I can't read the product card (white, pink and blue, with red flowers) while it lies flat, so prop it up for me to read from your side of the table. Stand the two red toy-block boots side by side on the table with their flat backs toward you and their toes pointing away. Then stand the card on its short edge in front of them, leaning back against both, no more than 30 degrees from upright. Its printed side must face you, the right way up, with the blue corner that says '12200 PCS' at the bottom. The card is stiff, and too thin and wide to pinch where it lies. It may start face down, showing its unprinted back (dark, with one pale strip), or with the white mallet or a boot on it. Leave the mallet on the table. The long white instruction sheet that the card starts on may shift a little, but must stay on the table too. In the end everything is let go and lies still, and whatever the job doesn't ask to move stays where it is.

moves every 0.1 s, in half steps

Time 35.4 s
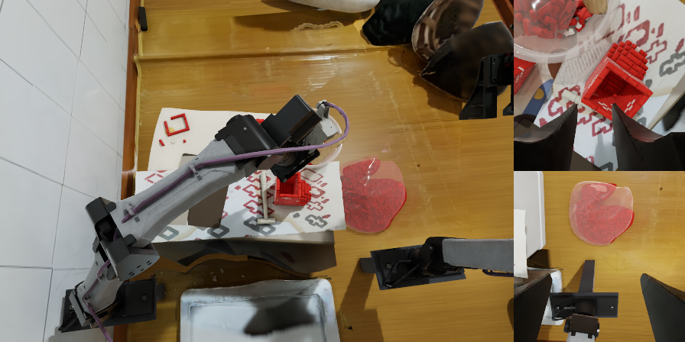C571 R609611317495589545599500511087 L520650303548585523547497412034

L533486494510598468500
L526490489512594468500
L519484487512578470500
L518468489512562470500
L514466488507542477500
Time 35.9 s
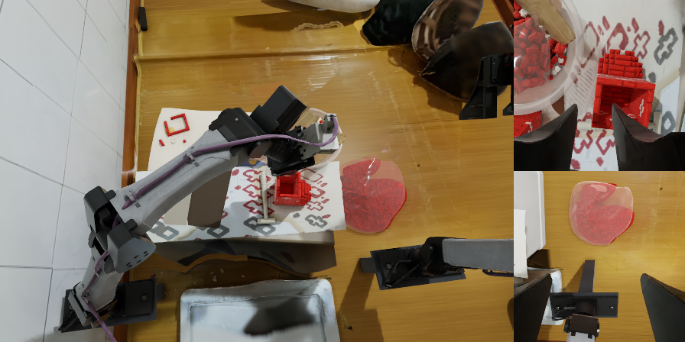C571 R609611317495589545599500511087 L523653303564577501504497400034

L512464489505526483500
L509466492505516485500
L506468495502510488500
L503468497502508488500
L503464497502508488500
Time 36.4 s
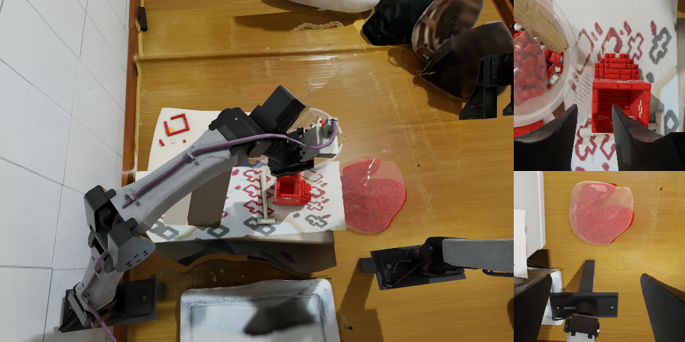C571 R609611317495589545599500511087 L525652302567574496496498400034

L503466499501506490500
L502472501502504492500
L502478501
L502486501
L501490503
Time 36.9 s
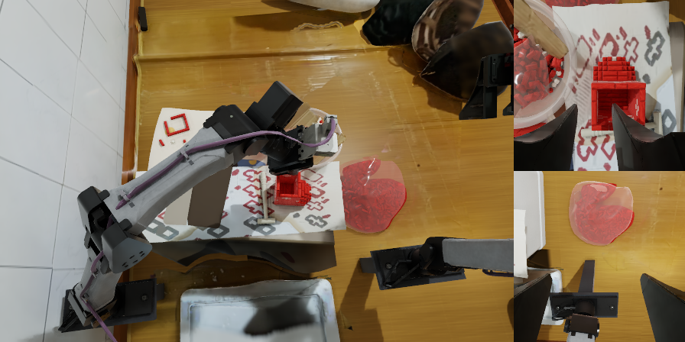C571 R609611317495589545599500511087 L525649302569572495494499400034

L501494503
L501496503
L501496503
L501496503
L501496503
L501496503
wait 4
L499508502
L499514502
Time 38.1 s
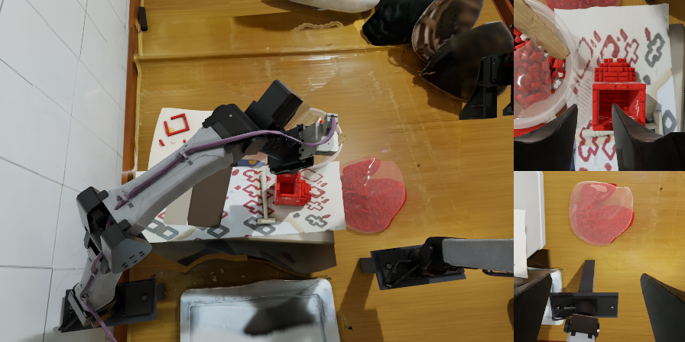C571 R609611317495589545599500511087 L525648302570571495494500400034

L497530501
L496548501
L489568494496500505500
L487578494494500506500
L485576493494500506500
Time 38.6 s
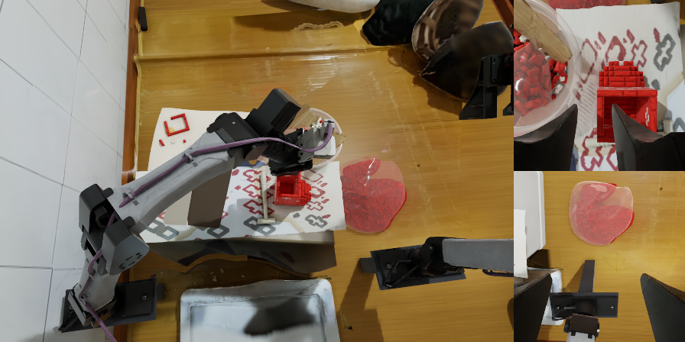C571 R609611317495589545599500511087 L526655304571570497494501400034

L486570491496500507500
L488558492496500507500
L488548490496502505500
L490536493
L488534490496502505500
